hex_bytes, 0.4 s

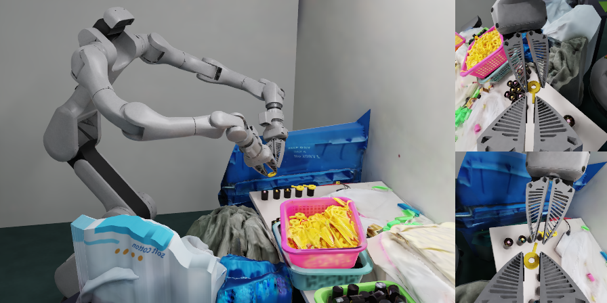R 168 747 1816, 42 72 55, 90 -40 -17, 30. L 191 734 1859, -1 71 -70, -80 41 43, 14. Camera 907, 0 34 94, 100 0 0

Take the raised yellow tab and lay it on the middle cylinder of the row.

8098017FF7FF8047F7D6E7FE80B886800800800E00
